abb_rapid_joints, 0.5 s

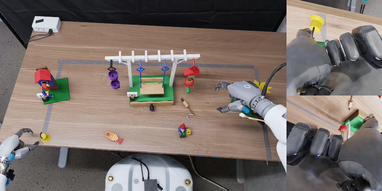R joints -75 -41 29 -134 -23 4 57, 444 -249 260, 8 29 -95, -100 1 -8, 65, tips -54 -127 238, -52 -203 238, -20 -146 137, 1 -146 132, 19 -154 122. L joints 97 15 -46 -100 27 -25 -26, 306 519 62, 40 -45 -80, 73 68 -2, 43, tips -38 144 234, -37 198 235, -8 146 136, 12 148 130, 31 153 121. Camera 26 25 1133, 43 2 -90, 5 -100 0
T_ROB_R: MoveAbsJ [-75.5,-41.3,28.7,-134.4,-23.2,3.7,57.2], vmax, fine, tool0;
T_ROB_R: g_MoveTo 65.5;
T_ROB_R: Set_thumb [-54.0,-127.4,237.9];
T_ROB_R: Set_index [-51.5,-203.5,237.6];
T_ROB_R: Set_middle [-20.3,-145.7,137.1];
T_ROB_R: Set_ring [0.6,-146.2,131.6];
T_ROB_R: Set_little [19.5,-153.7,122.0];
T_ROB_L: MoveAbsJ [97.1,14.6,-46.5,-100.3,27.1,-25.1,-25.9], vmax, fine, tool0;
T_ROB_L: g_MoveTo 42.8;
T_ROB_L: Set_thumb [-37.5,144.2,234.0];
T_ROB_L: Set_index [-37.1,197.5,235.4];
T_ROB_L: Set_middle [-7.8,146.1,136.2];
T_ROB_L: Set_ring [12.4,147.9,130.5];
T_ROB_L: Set_little [31.0,153.5,120.7];

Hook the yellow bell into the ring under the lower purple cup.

T_ROB_R: MoveAbsJ [-78.6,-37.6,39.1,-128.6,-15.4,1.0,59.0], vmax, fine, tool0;
T_ROB_R: g_MoveTo 67.4;
T_ROB_R: Set_thumb [-53.9,-127.6,237.9];
T_ROB_R: Set_index [-51.4,-203.1,237.7];
T_ROB_L: g_MoveTo 42.0;
T_ROB_L: Set_thumb [-37.6,144.1,234.0];
T_ROB_L: Set_index [-37.2,197.9,235.5];
T_ROB_L: Set_middle [-7.9,146.2,136.1];
T_ROB_L: Set_ring [12.5,147.8,130.6];
